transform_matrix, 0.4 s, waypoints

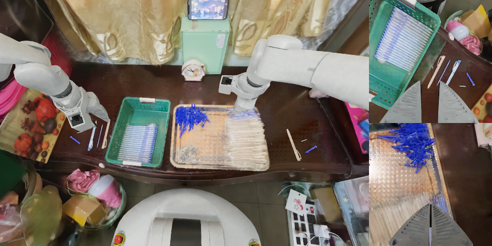R 637 -177 78, 15 1 -99, 96 -23 14, 0. L 549 358 106, 12 4 -99, -45 89 -2, 42. Camera 241 -4 722, 46 5 -89, 6 -100 -2
right matrix: 0.229 0.962 0.146 0.637 0.972 -0.233 0.013 -0.177 0.046 0.139 -0.989 0.078; gripper: 0.000
left matrix: -0.884 -0.452 0.118 0.549 -0.451 0.892 0.038 0.358 -0.122 -0.020 -0.992 0.106; gripper: 0.042

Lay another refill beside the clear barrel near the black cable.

right matrix: 0.695 0.708 0.126 0.610 0.713 -0.701 0.002 -0.276 0.090 0.088 -0.992 0.080
left matrix: -0.530 -0.842 0.101 0.580 -0.838 0.539 0.090 0.296 -0.130 -0.037 -0.991 0.123; gripper: 0.045
